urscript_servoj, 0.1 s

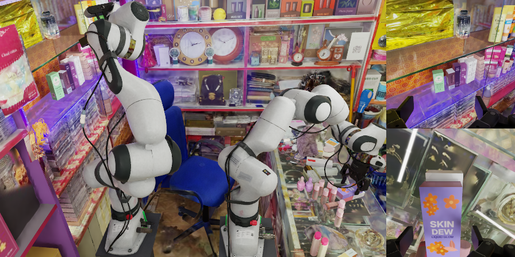R joints -47 41 -16 -100 14 126 -6, 291 -779 52, -10 19 -98, -90 -44 1, 84. L joints 39 -70 -16 -125 15 116 -30, 270 367 802, 51 76 -40, 83 -56 0, 89. Camera -889 -178 1111, 85 11 -52, 10 -99 -5
servoj([-0.8275, 0.7173, -0.2758, -1.7386, 0.2374, 2.1942, -0.1066]) # right
rq_move(15) # right
servoj([0.6828, -1.2145, -0.2733, -2.1900, 0.2661, 2.0193, -0.5280]) # left
rq_move(1) # left

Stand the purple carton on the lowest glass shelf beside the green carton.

servoj([-0.8332, 0.7337, -0.2739, -1.7163, 0.2404, 2.1874, -0.1083]) # right
rq_move(16) # right
